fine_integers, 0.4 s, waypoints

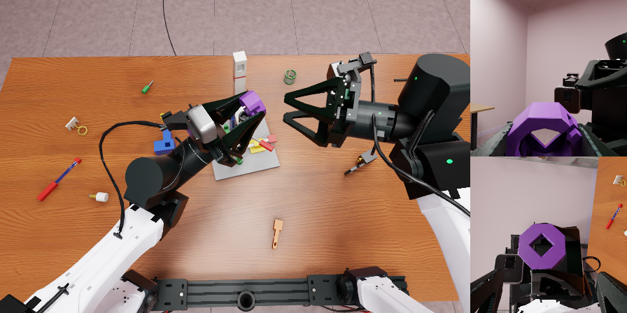R 288 -62 420, 27 95 -13, 5 -15 -99, 62. L 295 2 418, 48 -78 41, -85 -52 1, 42. Camera 58 35 795, 37 -1 -93, -2 -100 1
28834,-6219,42037,-17016,1627,-2703,6215,29491,238,41819,11948,-6572,18345,4151

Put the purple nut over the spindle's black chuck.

28349,-5914,42684,-16989,1300,-2777,6234,29119,290,41749,11900,-6657,18297,0
